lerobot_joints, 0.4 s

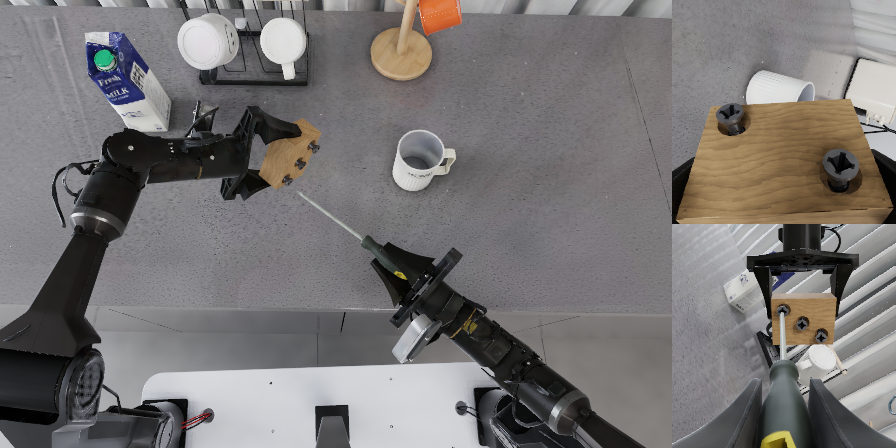R joints 34 61 -12 -19 -44 -41, 224 -86 163, 69 72 -1, 42 -39 82, 27. L joints -9 98 -80 -62 59 -16, 388 71 185, 29 -81 -51, 38 -39 84, 88. Camera 66 1 789, 33 -2 -94, -3 -100 1
{"right_j1.pos": 34.1, "right_j2.pos": 61.4, "right_j3.pos": -12.4, "right_j4.pos": -18.6, "right_j5.pos": -44.1, "right_j6.pos": -40.6, "right_grip.pos": 27, "left_j1.pos": -8.9, "left_j2.pos": 98.0, "left_j3.pos": -80.4, "left_j4.pos": -61.8, "left_j5.pos": 59.2, "left_j6.pos": -16.3, "left_grip.pos": 89}

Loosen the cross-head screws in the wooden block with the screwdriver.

{"right_j1.pos": 33.4, "right_j2.pos": 68.0, "right_j3.pos": -16.2, "right_j4.pos": -20.2, "right_j5.pos": -45.1, "right_j6.pos": -33.0, "right_grip.pos": 0, "left_j1.pos": -0.1, "left_j2.pos": 93.7, "left_j3.pos": -75.1, "left_j4.pos": -59.8, "left_j5.pos": 57.8, "left_j6.pos": -18.2, "left_grip.pos": 47}
